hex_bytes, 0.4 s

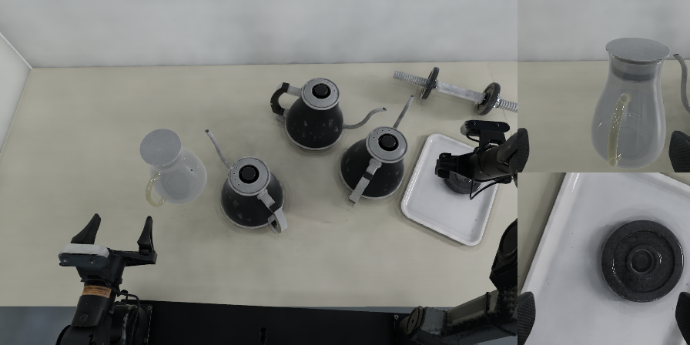R 450 768 330, 6 96 27, 99 -2 -13, 100. L -294 678 188, 4 24 97, 100 3 -5, 100. Camera 869, -3 92 40, 100 3 0

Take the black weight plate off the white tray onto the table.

89990E8B883D6FF80F000800800800800800800000
